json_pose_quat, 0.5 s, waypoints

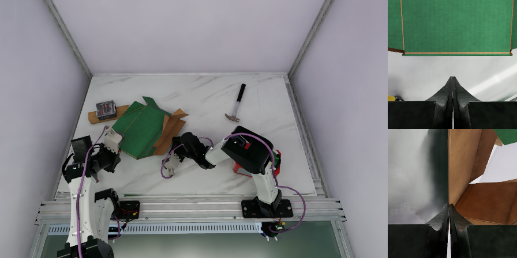R 312 78 33, 47 72 -52, 25 46 85, 2. L 182 292 112, 63 -33 -71, -50 -87 -3, 0. Camera -184 -6 960, 51 -1 -86, -1 -100 0
{"right": {"position": [0.312, 0.078, 0.033], "rotation": [0.149, 0.232, 0.840, 0.467], "gripper": 0.002}, "left": {"position": [0.182, 0.292, 0.112], "rotation": [0.084, 0.891, -0.243, 0.375], "gripper": 0.000}}

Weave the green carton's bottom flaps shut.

{"right": {"position": [0.311, 0.078, 0.030], "rotation": [0.146, 0.232, 0.843, 0.463], "gripper": 0.000}, "left": {"position": [0.183, 0.288, 0.103], "rotation": [0.101, 0.891, -0.246, 0.369]}}
